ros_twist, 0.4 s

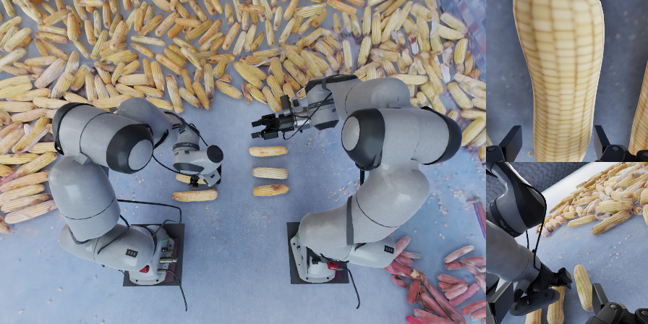R 436 -90 249, -10 96 -25, 86 -4 -51, 78. L 300 202 20, -1 43 -90, -100 3 2, 72. Camera -9 -48 1165, 32 0 -95, -1 -100 0

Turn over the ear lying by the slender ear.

right_twist: {linear: {x: -0.001, y: -0.001, z: 0.000}, angular: {x: 0.00, y: 0.00, z: 0.00}}
right_gripper: {position: 0.078}
left_twist: {linear: {x: -0.007, y: -0.054, z: 0.129}, angular: {x: 0.00, y: 0.00, z: 0.02}}
left_gripper: {position: 0.072}
